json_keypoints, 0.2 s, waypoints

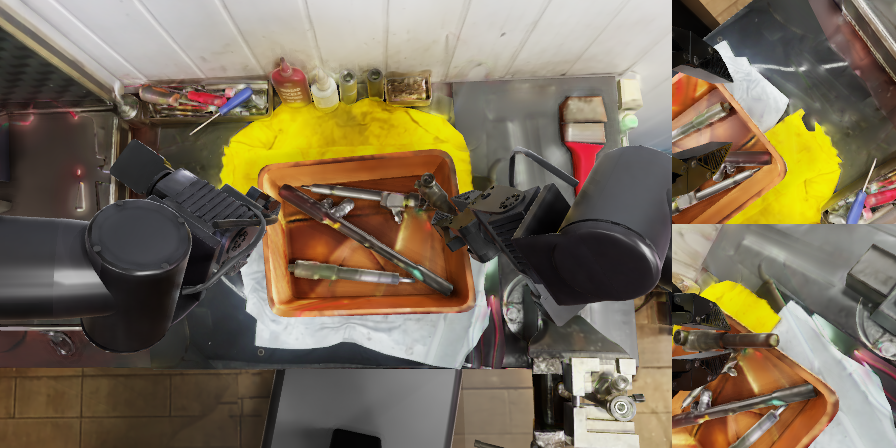R 425 -46 115, 21 24 -95, -77 64 -1, 25. L 332 227 148, -1 1 -100, 92 -39 -1, 69. Camera 300 53 858, 10 9 -99, 20 -98 -7
{"right": {"points": [400.3, -74.7, 228.6, 442.5, -60.7, 114.9, 407.8, -31.7, 114.6]}, "left": {"points": [332.2, 226.0, 268.5, 372.4, 209.5, 148.1, 290.7, 244.4, 148.9]}}

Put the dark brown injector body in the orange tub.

{"right": {"points": [379.9, -14.4, 232.1, 408.1, 13.9, 118.5, 391.0, 24.2, 118.6]}, "left": {"points": [317.5, 284.2, 284.9, 359.6, 267.5, 165.0, 275.9, 301.6, 164.9]}}
